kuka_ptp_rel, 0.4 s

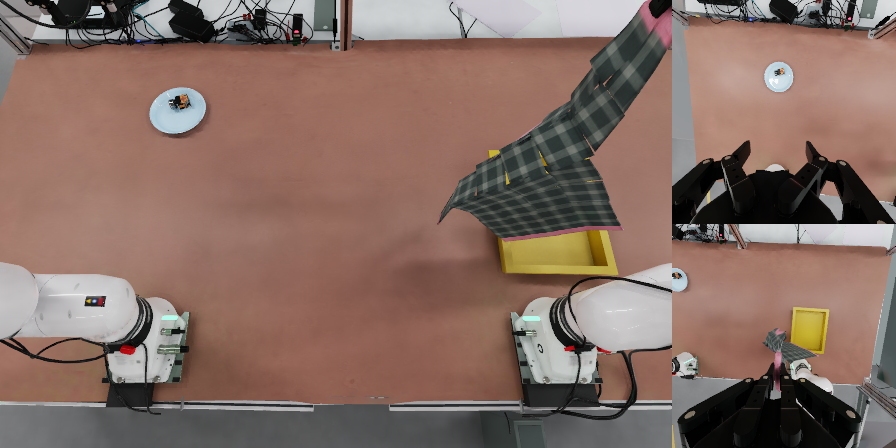R joints 19 -15 7 -65 2 51 24, 297 -361 723, 1 2 -100, 4 -100 -2, 12. L joints 0 -6 -5 -92 2 84 -10, 506 497 520, -3 2 -100, 9 -100 -2, 89. Camera -101 26 1038, 36 1 -93, 0 -100 -1

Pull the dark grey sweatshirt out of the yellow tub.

R: PTP_REL {A1 1.02, A2 -1.20, A3 2.10, A4 -2.97, A5 4.42, A6 4.64, A7 2.87}
R: GRIP(0.0)
